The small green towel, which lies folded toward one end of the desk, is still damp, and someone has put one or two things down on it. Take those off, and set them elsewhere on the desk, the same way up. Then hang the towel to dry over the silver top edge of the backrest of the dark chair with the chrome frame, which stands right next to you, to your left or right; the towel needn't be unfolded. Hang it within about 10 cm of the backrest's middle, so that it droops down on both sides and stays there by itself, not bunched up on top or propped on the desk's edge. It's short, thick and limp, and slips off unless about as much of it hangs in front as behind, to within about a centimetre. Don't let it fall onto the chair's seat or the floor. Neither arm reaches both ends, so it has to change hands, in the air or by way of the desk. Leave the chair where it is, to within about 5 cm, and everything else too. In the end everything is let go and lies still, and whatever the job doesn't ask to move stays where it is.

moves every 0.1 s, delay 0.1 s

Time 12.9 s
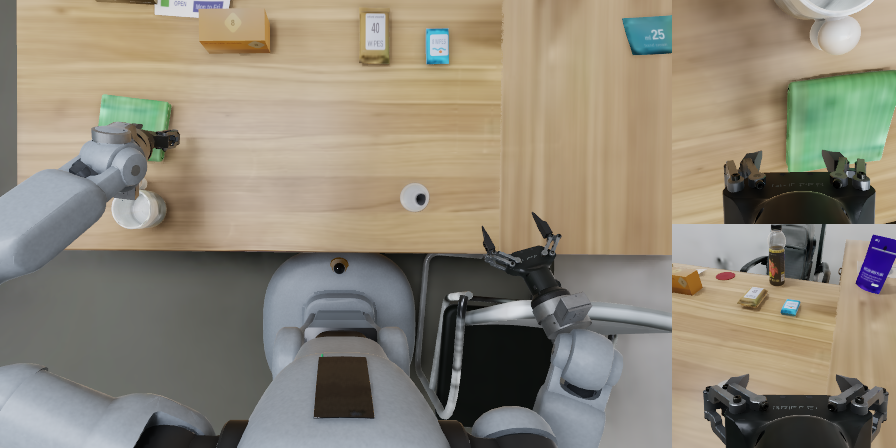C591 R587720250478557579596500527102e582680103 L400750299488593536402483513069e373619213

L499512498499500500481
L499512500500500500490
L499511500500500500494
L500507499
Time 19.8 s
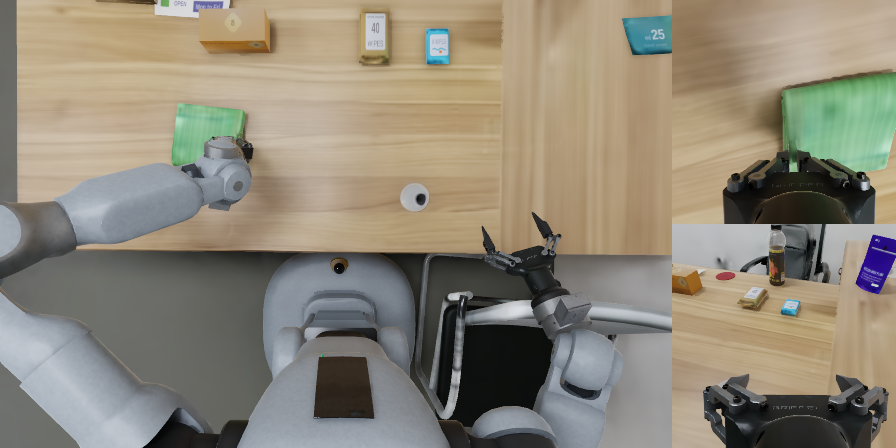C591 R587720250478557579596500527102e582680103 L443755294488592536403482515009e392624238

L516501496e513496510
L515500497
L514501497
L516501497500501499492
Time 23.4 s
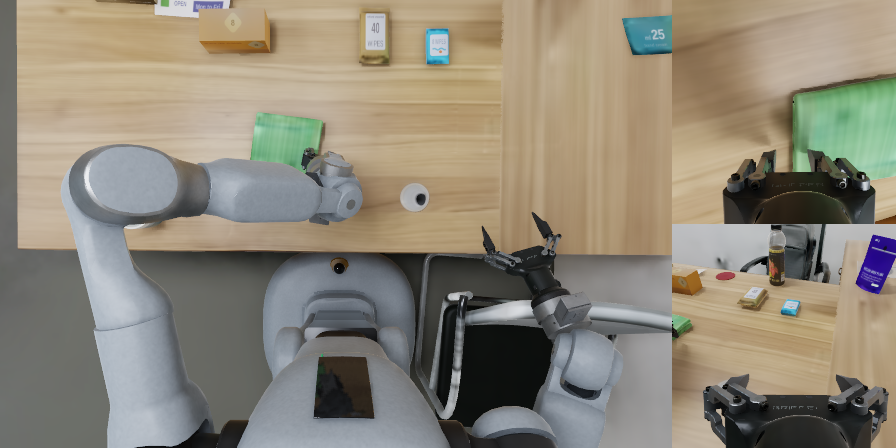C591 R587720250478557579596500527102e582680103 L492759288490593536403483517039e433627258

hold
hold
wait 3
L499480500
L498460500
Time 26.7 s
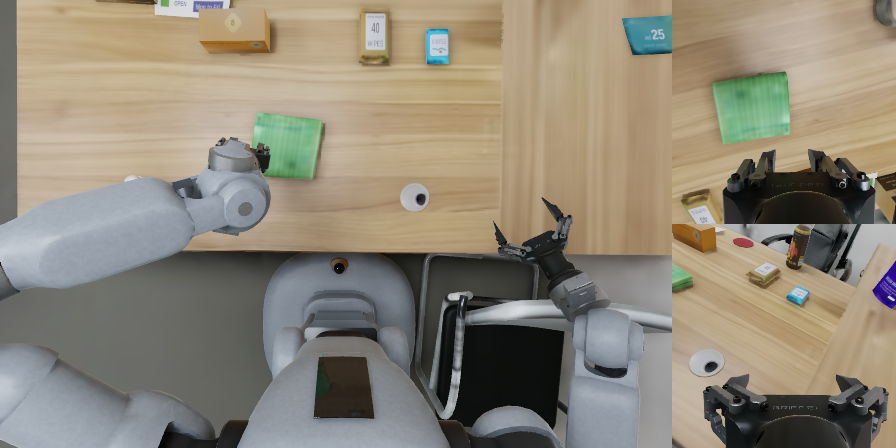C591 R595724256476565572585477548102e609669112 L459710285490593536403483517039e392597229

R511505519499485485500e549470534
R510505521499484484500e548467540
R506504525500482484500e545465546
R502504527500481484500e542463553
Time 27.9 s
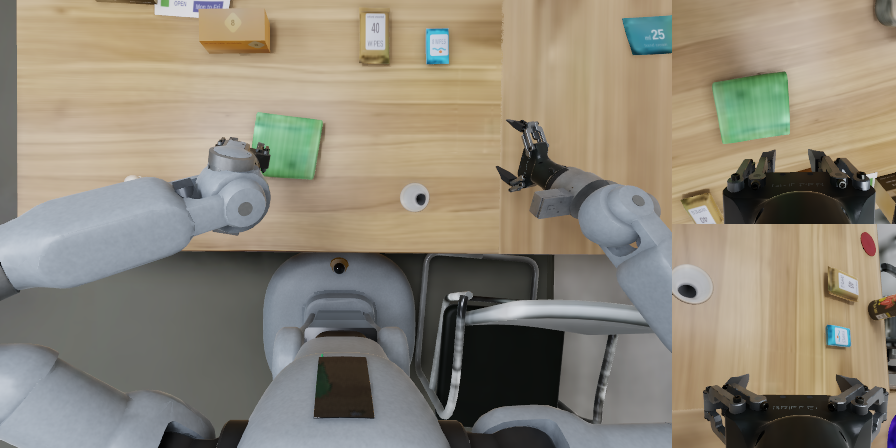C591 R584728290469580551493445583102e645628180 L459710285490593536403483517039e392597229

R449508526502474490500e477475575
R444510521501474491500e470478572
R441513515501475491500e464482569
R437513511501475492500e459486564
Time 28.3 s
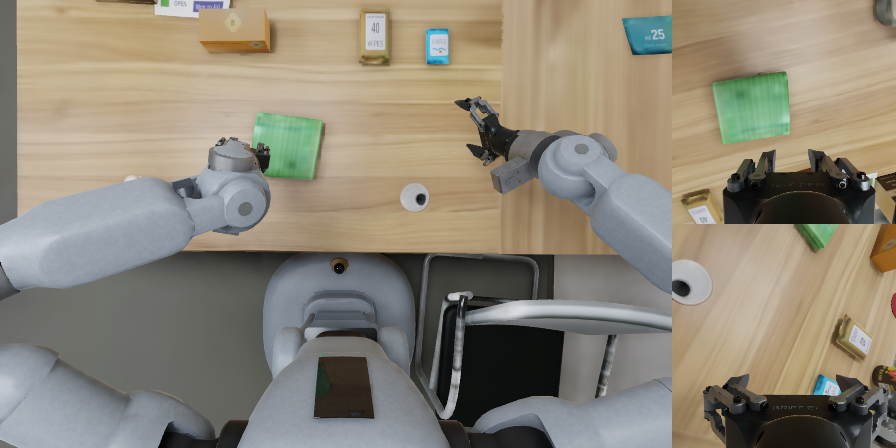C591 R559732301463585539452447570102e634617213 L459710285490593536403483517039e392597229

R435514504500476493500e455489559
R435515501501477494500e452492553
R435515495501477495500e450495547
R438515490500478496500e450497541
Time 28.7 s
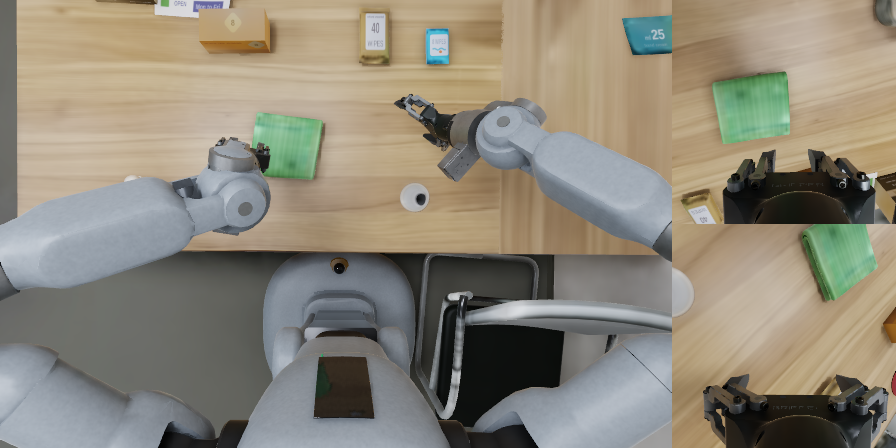C591 R536737301460587528430451552102e618614234 L459710285490593536403483517039e392597229

R441515487499480496500e450499535
R445515485500482496500e452501530
R449513483500483497500e455502524
R454512482499485498500e460503519
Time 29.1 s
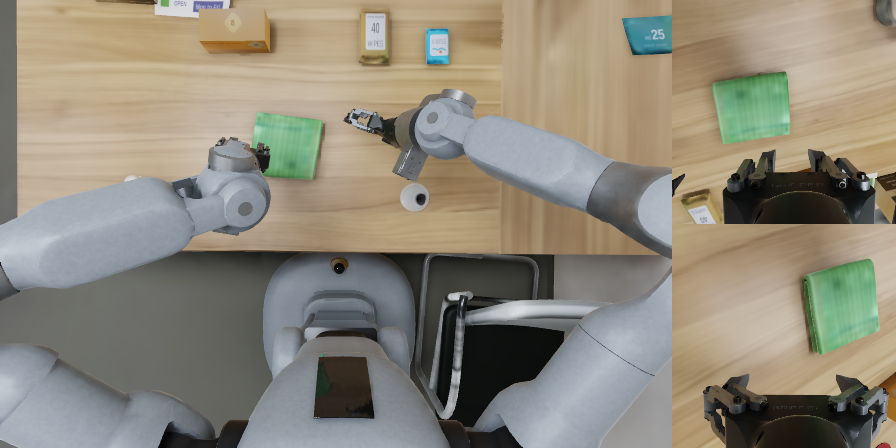C591 R512743295458590516416456530102e599613247 L459710285490593536403483517039e392597229

R460510484500487499500e464503515
R466508484500489499500e469503512
R474507486499491499500e475502508
R482505490499494499500e482502506
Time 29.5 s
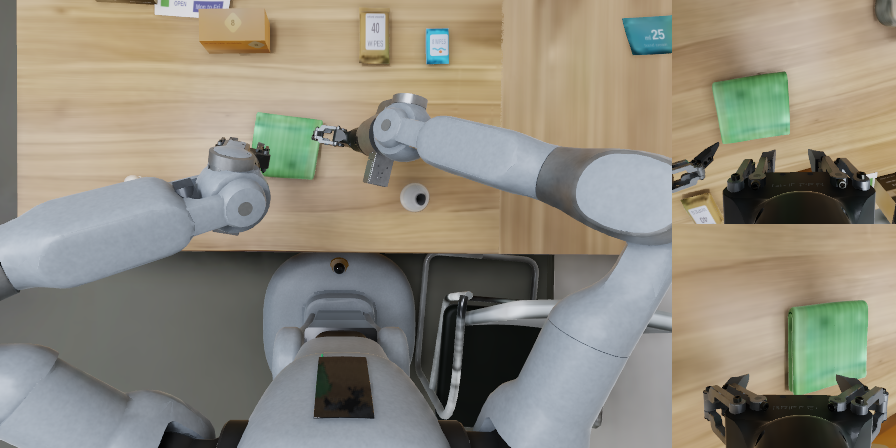C591 R496747288458591506411458514102e585614254 L459710285490593536403483517039e392597229

R490503495500496500500e490502503
R496502498e496501501
hold
hold
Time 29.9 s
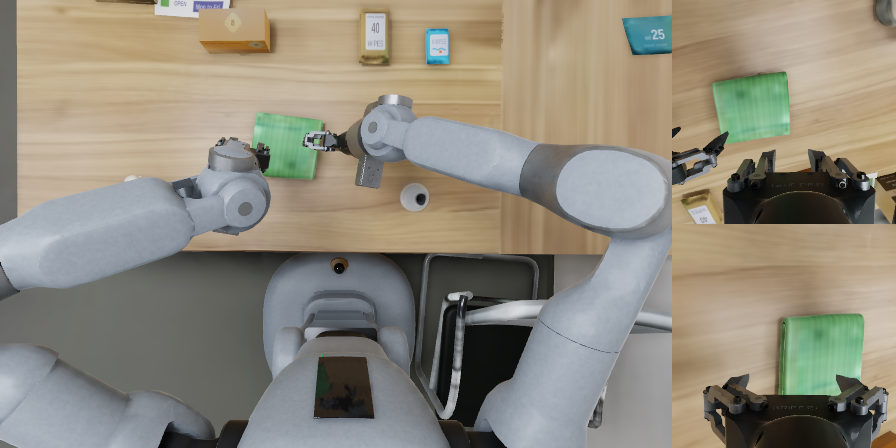C591 R493747287458591505410458511102e581614255 L459710285490593536403483517039e392597229

hold
hold
R497504500500500499483
R496508501500500499483
R495510501500500500471e503516502
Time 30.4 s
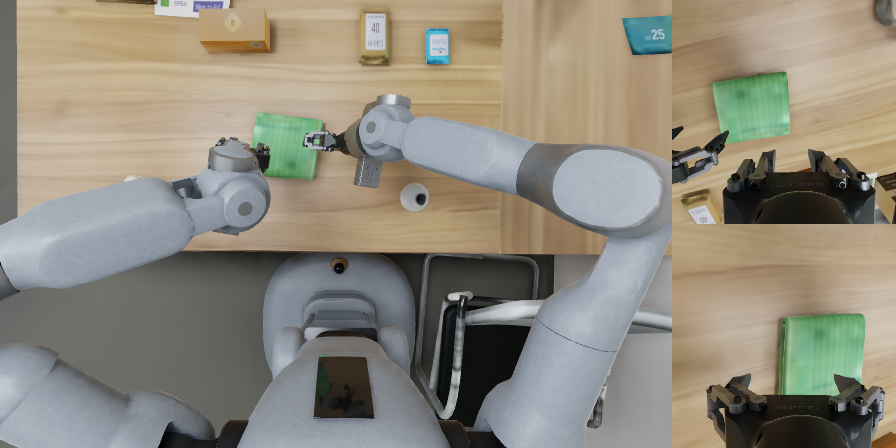C591 R492748287458591505410458511093e581615255 L459710285490593536403483517039e392597229

R495510502500500500480e506519502
R495509502500501501472
R495509503501501500481
R496513502500500500482
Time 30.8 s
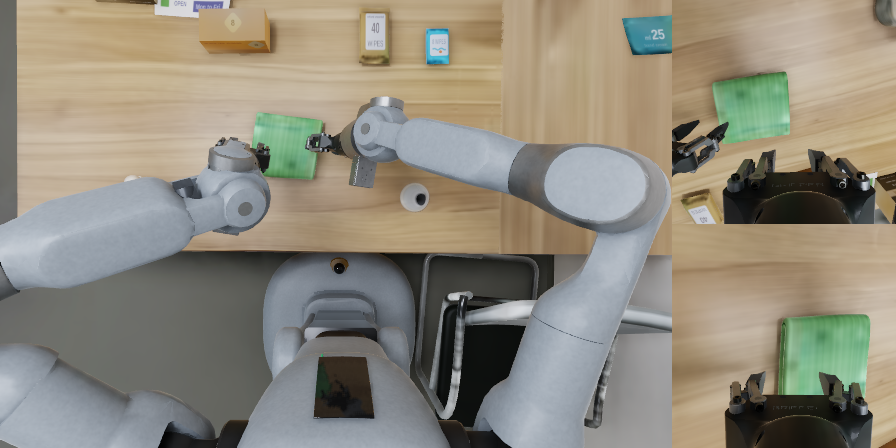C591 R491752287458591505410458510061e581621256 L459710285490593536403483517039e392597229

R496516500500499500490e500519502
R500520501500500500494e502522501
R500521500
R501512502500501500460
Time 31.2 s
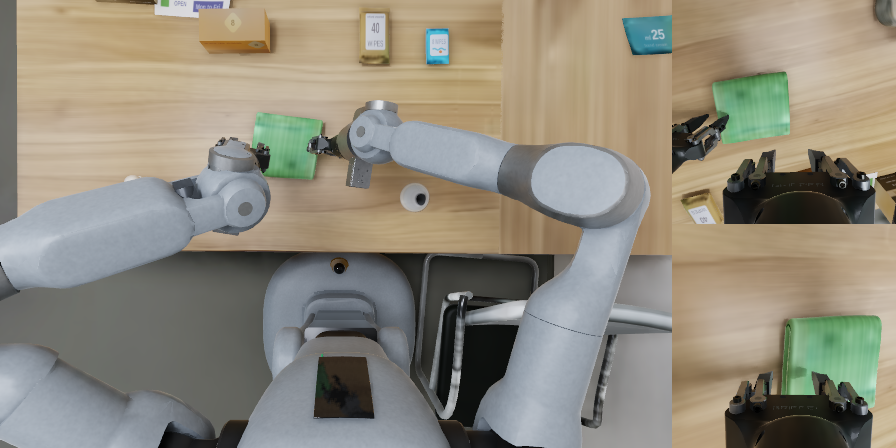C591 R489759287458591505410458510047e580627257 L459710285490593536403483517039e392597229

R500504501500501500460
R501501501500500500465
R503502500500500499484
R502502500500500499491
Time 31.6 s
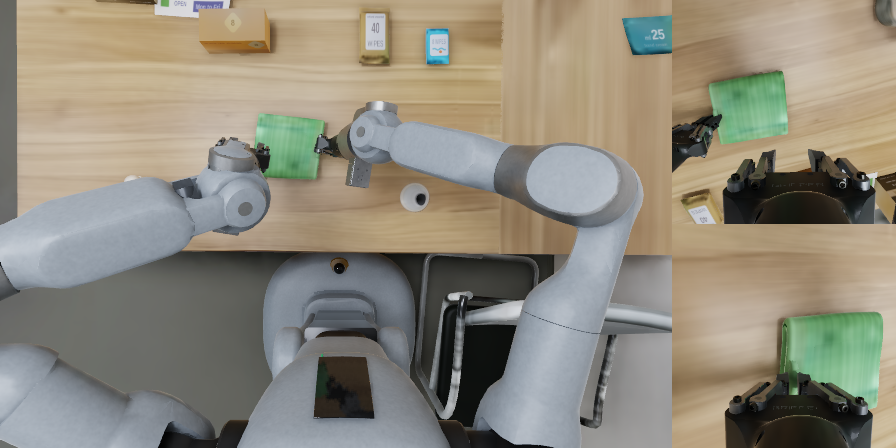C591 R489761287458590505410457510010e579629257 L459710285490593536403483517039e392597229

R502502500500500499491
R502501500500500499491
R502501500
R502501500
R502501500
R502501500
R502501500
R502502500
R502486500
R502470500
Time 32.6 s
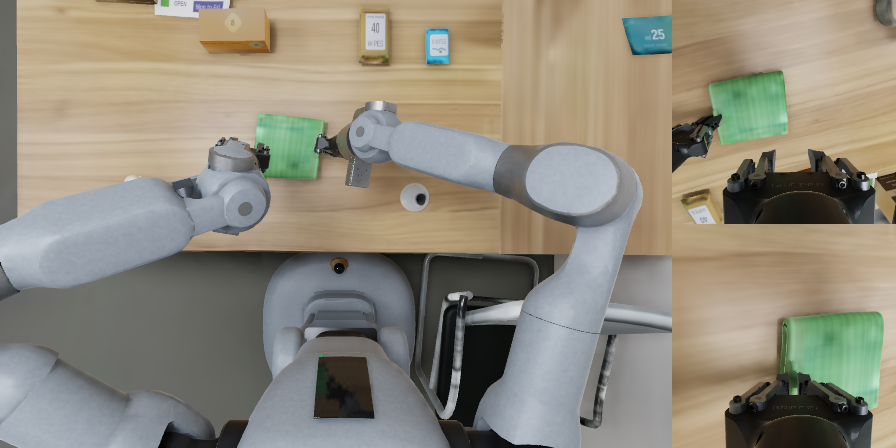C591 R489760287459591505410458510010e580628257 L459710285490593536403483517039e392597229

R503459500500502501492
R505458499501503501492e524479491
R514462495501507501492e531480487
R519462491500510501492
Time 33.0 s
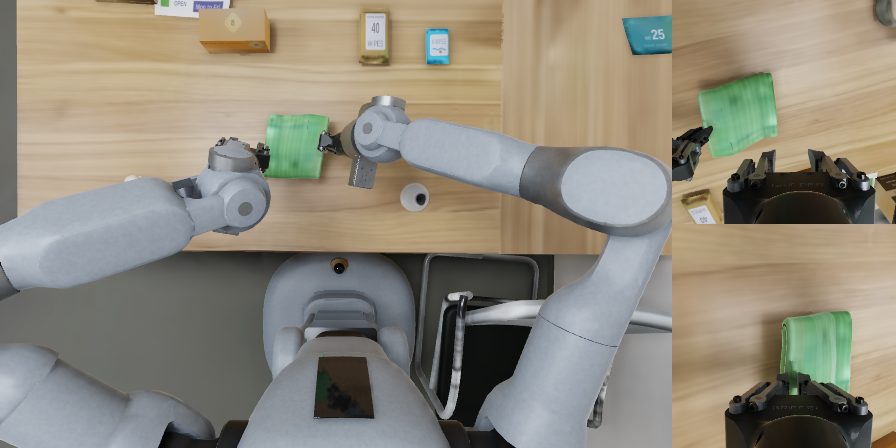C591 R492746287459591507410459514009e586620254 L459710285490593536403483517039e392597229

R528464487500512500492
R531464486500513501492
R534465484500514501492
R534465485500515501492
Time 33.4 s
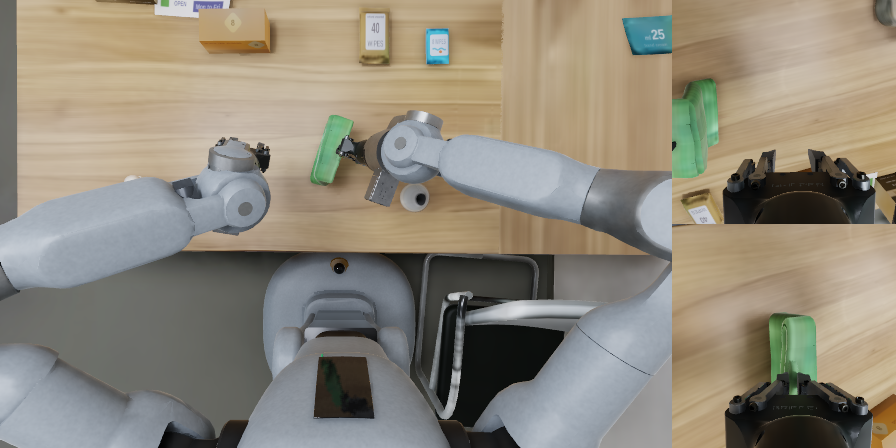C591 R506731282462591516415459533009e603610244 L459710285490593536403483517039e392597229

R533464484500515501492
R533465485500514500492
R533465485501514500492
R533465486501515501492
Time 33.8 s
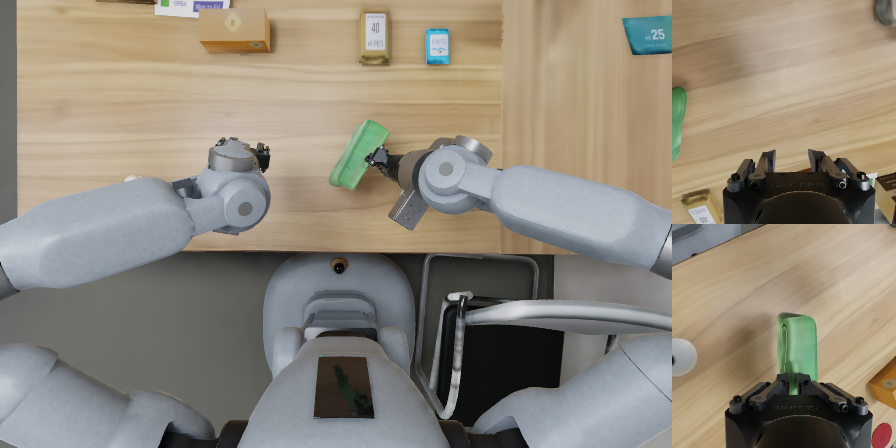C591 R520718276466591524424459551009e617603230 L459710285490593536403483517039e392597229

R533465485500515501492
R533465486501515501492
R533464487501514501492
R533465486501514501492
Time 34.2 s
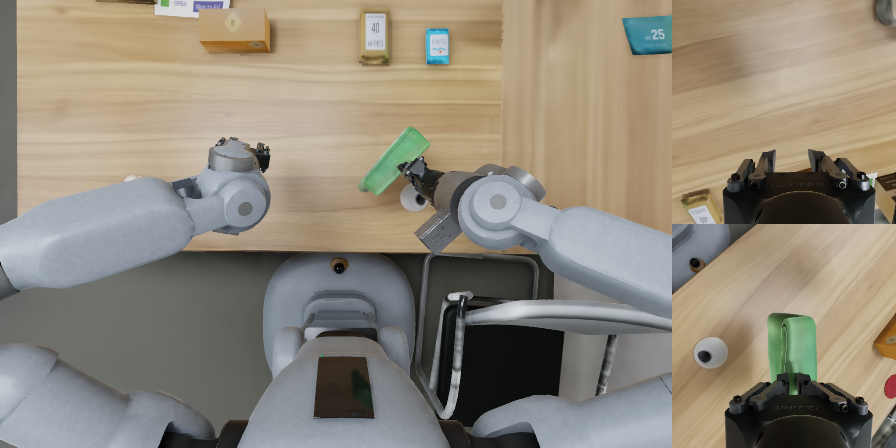C591 R535704270472591530437459566009e629600214 L459710285490593536403483517039e392597229

R518478493501509501492
R503491497
R500498500
hold
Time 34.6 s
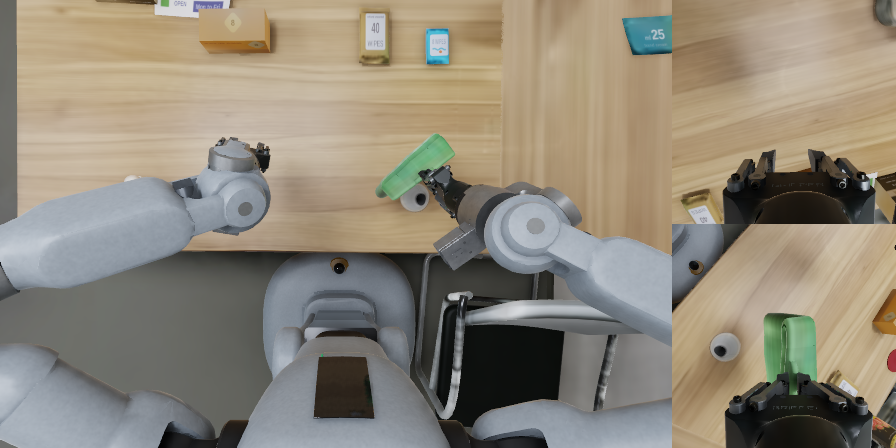C591 R540699268474591533443458571009e634601204 L459710285490593536403483517039e392597229

hold
hold
hold
hold
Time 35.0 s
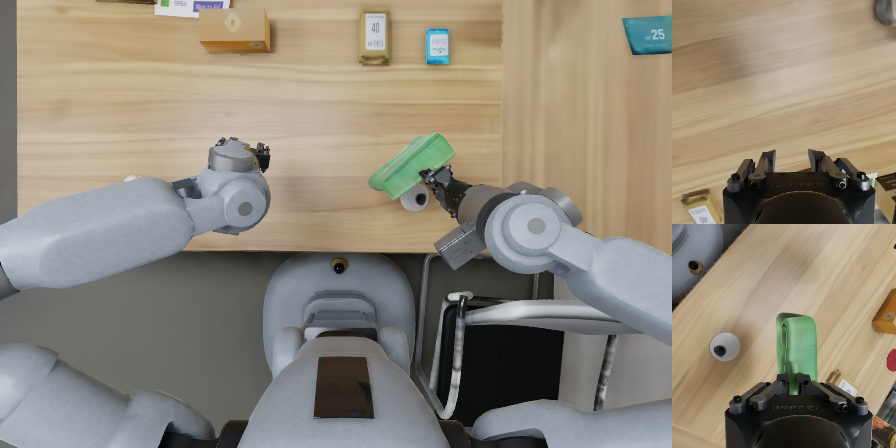C591 R540699268474591533443458571009e635601204 L459710285490593536403483517039e392597229

hold
hold
hold
hold
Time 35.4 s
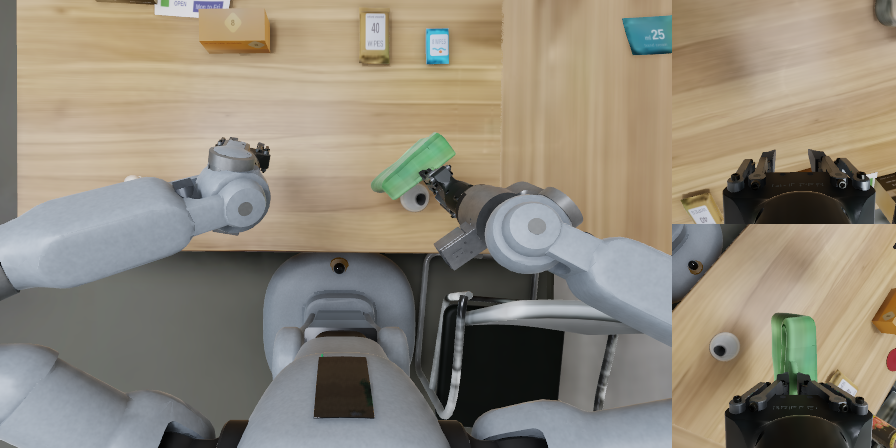C591 R540699268474591533443458571009e635601204 L459710285490593536403483517039e392597229

R500501500e500499500
R502503500e499498500
R506506501500500499492e499496499
R509509502e498494499
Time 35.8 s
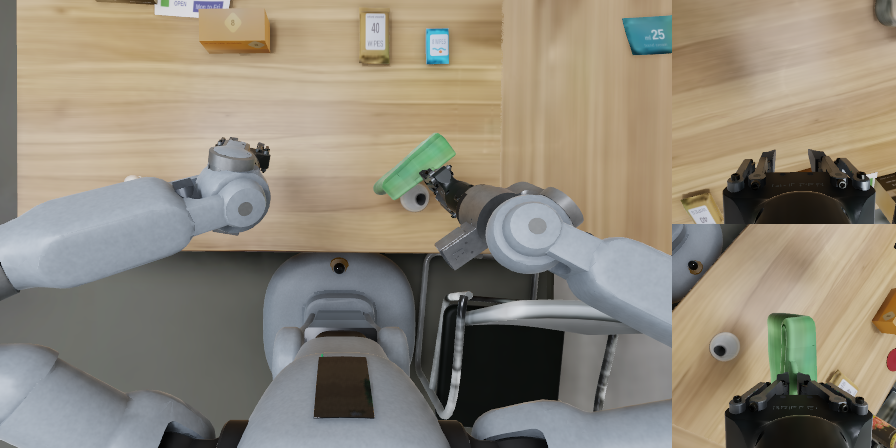C591 R541700268474591533443458571009e634600204 L459710285490593536403483517039e392597229

R513511502500500498492e497492499
R518514503500500497492e496490498
R521516503500500496492e495488498
R525517502499501496492e495486497
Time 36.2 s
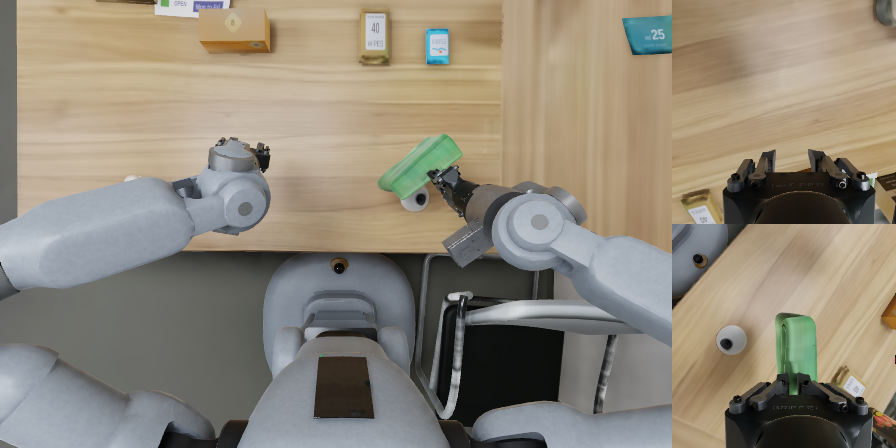C591 R546704269476591533442460570009e634597202 L459710285490593536403483517039e392597229

R529518501499502496492e495485495
R534519501500502496492e494484493
R538520499499502496492e494483492
R543519497499503496492e494482490
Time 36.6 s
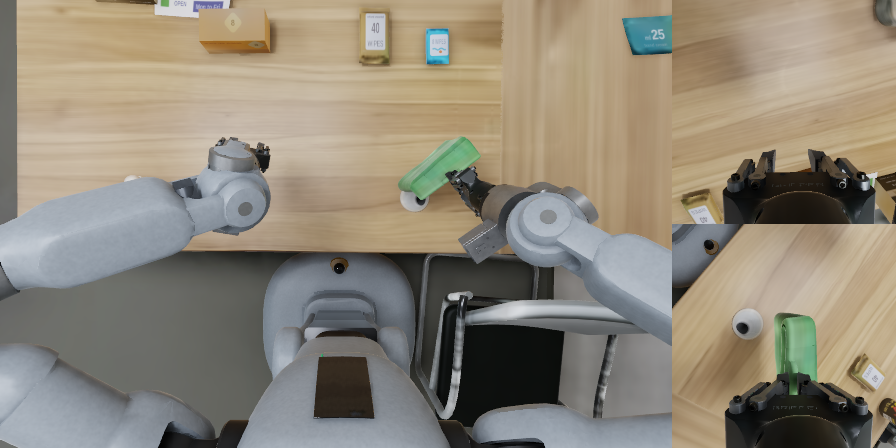C591 R559713268481593532441464572009e631590200 L459710285490593536403483517039e392597229

R548518496499504496492e493481489
R551517492499505496492e493481487
R555515490499506496492e492481486
R557513486499506497492e492481484
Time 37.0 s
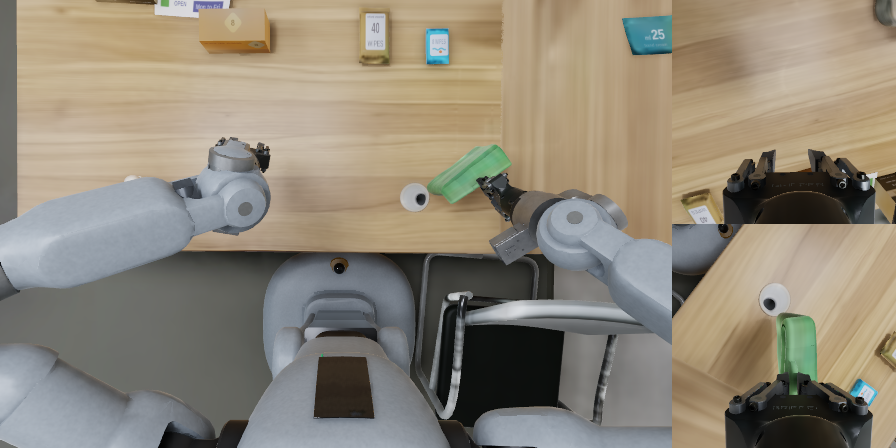C591 R575719266486594532444466575009e629584195 L459710285490593536403483517039e392597229

R560510484499507497492e491481483
R562508479499508497492e491482481
R562505476499509497492e491482480
R561503472499510498492e491483479
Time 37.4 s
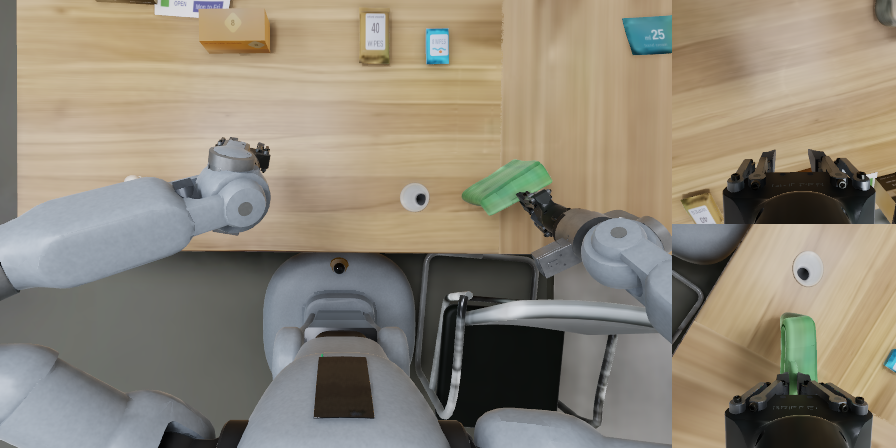C591 R597723258491595531450469581009e626577188 L459710285490593536403483517039e392597229

R560500469500511499492e491484478
R558498466501511499492e490485476
R554496463501512499492e490487476
R550495460501512500492e491488476
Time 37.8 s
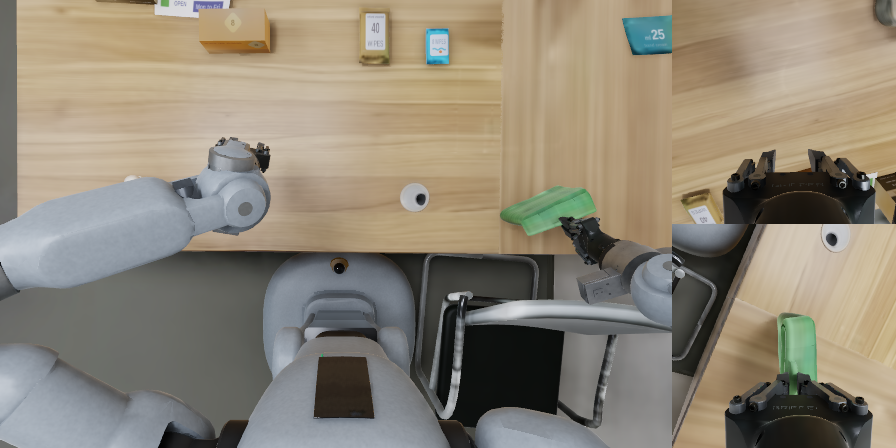C591 R621723243497594533464468588009e622571178 L459710285490593536403483517039e392597229

R546494458501512501492e491489476
R542494457501513501492e491491476
R537493457502513501492e491492477
R532493458502512502492e491493478
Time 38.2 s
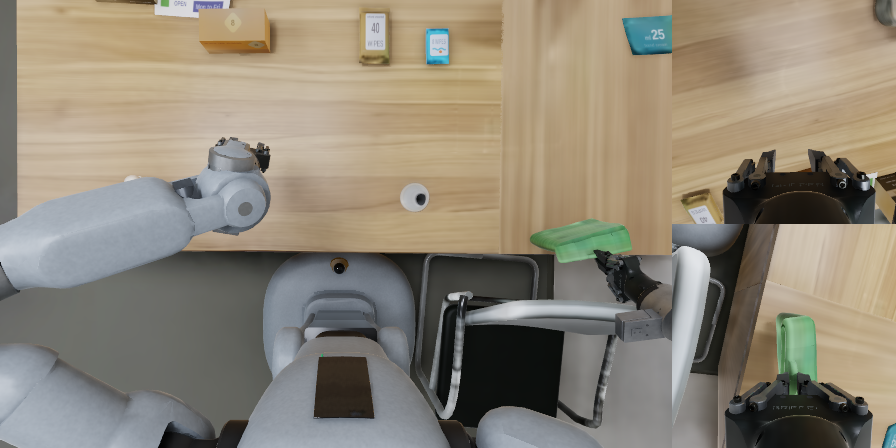C591 R635721229499594535478466591009e619568170 L459710285490593536403483517039e392597229

R528494458502512502492e492495479
R524494461503511501492e492496479
R518495463503510501492e493496481
R515495467502510502492e493497483
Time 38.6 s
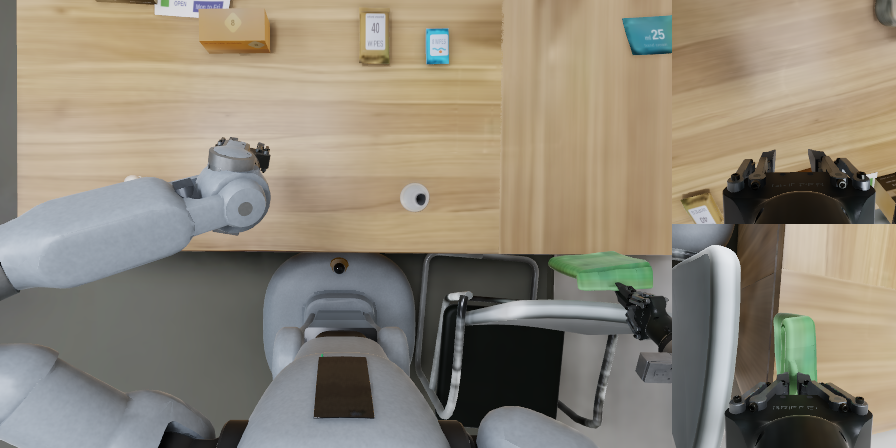C591 R644719213501592539494461592009e616566161 L459710285490593536403483517039e392597229

R512496471502509502492e494498485
R511496476502507501492e495498488
R507497479501506501492e496499490
R506497485501504500492e496499493
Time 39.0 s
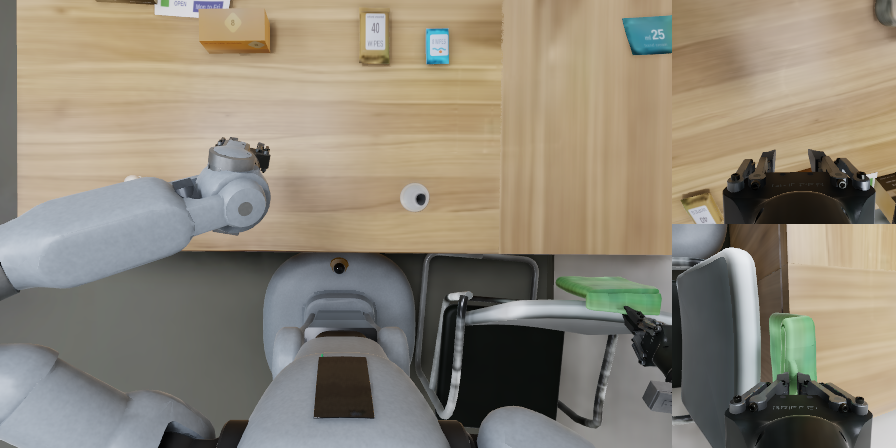C591 R647718201503591541507459591009e614565156 L459710285490593536403483517039e392597229

R504498491e498499496
R503499496e499499498
R503498499
R503498499
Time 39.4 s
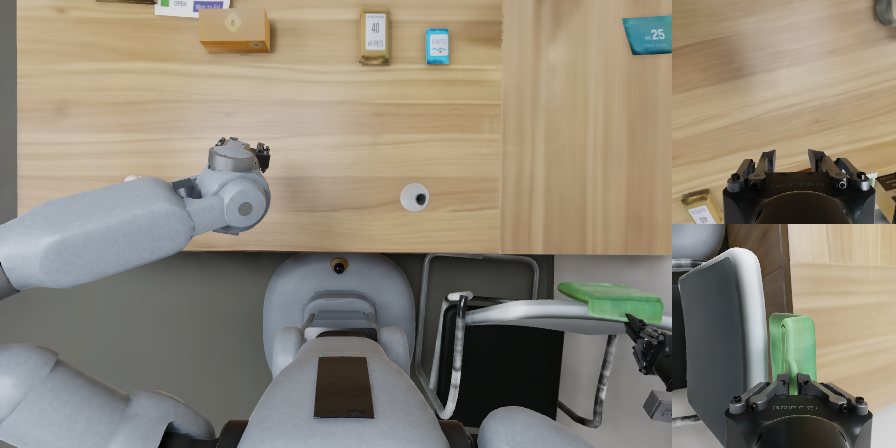C591 R648718200503591542508458590009e614565154 L459710285490593536403483517039e392597229

R503499499
R503499499
R502499499
hold
